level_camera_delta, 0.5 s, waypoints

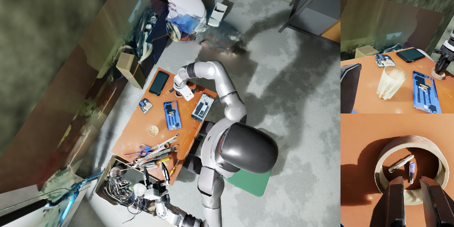R 51 911 320, 1 100 1, -77 1 -63, 12. L -68 742 -76, -25 1 97, 91 -34 24, 77. Camera 933, 0 98 21, 100 0 0

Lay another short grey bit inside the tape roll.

R499485499499500500498 L500500500500500500501
